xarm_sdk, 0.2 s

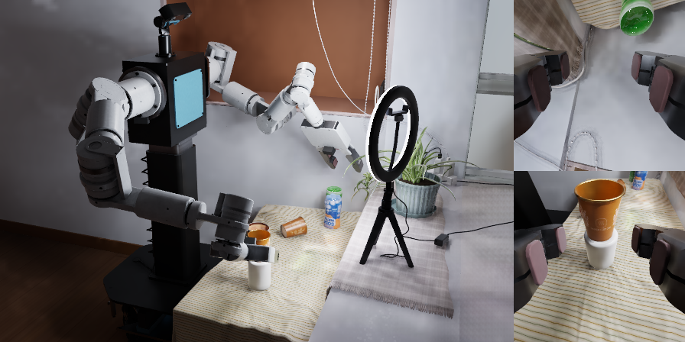R 444 -323 146, -15 85 -51, 99 15 -4, 101. L 595 317 235, 29 61 -74, -94 34 -8, 102. Camera 935 -1682 943, -32 88 -34, 94 34 0
right.set_servo_cartesian([444.2, -323.3, 145.9, -175.3, -59.5, 94.6])
right.set_gripper_position(850)
left.set_servo_cartesian([594.5, 316.5, 234.8, -173.9, 42.2, -106.0])
left.set_gripper_position(846)

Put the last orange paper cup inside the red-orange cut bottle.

left.set_servo_cartesian([538.3, 234.0, 149.0, -184.7, 24.0, -121.5])
left.set_gripper_position(843)
